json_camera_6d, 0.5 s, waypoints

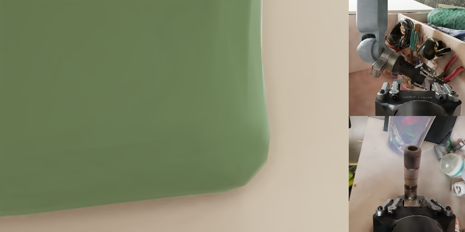R -14 135 1064, -25 85 47, -96 -16 -22, 26. L 100 117 919, -47 -65 60, 5 66 75, 49. Camera 1142, 0 -24 -97
{"right": {"position": [-0.014, 0.135, 1.064], "rotation": [0.113, 0.510, -0.853, -0.962, -0.159, -0.223], "gripper": 0.026}, "left": {"position": [0.100, 0.117, 0.919], "rotation": [0.884, -0.381, 0.272, 0.050, 0.655, 0.754], "gripper": 0.049}}

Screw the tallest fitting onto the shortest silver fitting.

{"right": {"position": [-0.008, 0.173, 1.089], "rotation": [0.032, 0.401, -0.916, -0.994, -0.084, -0.071], "gripper": 0.001}, "left": {"position": [0.100, 0.117, 0.919], "rotation": [0.884, -0.381, 0.273, 0.050, 0.655, 0.754], "gripper": 0.050}}
